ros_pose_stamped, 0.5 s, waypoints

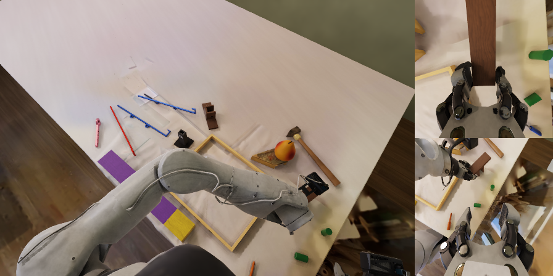R 413 -253 217, 61 36 -70, 50 -86 0, 65. L 543 -89 43, 47 -14 -87, -29 -96 0, 48. Camera 177 17 868, 38 33 -86, 66 -75 0
right_pose: {position: {x: 0.4130, y: -0.2528, z: 0.2175}, orientation: {x: -0.891, y: -0.239, z: -0.372, w: 0.101}}
right_gripper: {position: 0.0647}
left_pose: {position: {x: 0.5428, y: -0.0889, z: 0.0432}, orientation: {x: 0.956, y: -0.141, z: 0.253, w: 0.038}}
left_gripper: {position: 0.0483}

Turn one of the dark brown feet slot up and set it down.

right_pose: {position: {x: 0.4123, y: -0.2527, z: 0.2173}, orientation: {x: -0.891, y: -0.239, z: -0.372, w: 0.098}}
right_gripper: {position: 0.0637}
left_pose: {position: {x: 0.5424, y: -0.0887, z: 0.0630}, orientation: {x: 0.956, y: -0.141, z: 0.256, w: 0.038}}
left_gripper: {position: 0.0051}
